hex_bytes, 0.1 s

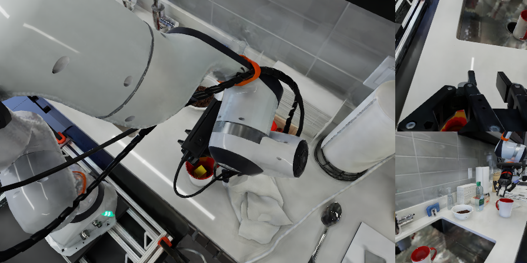R -26 654 306, -61 66 43, 53 -6 85, 31. Camera 822, 1 90 45, 100 -1 0

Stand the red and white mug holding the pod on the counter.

8518468558287BC7C1A54
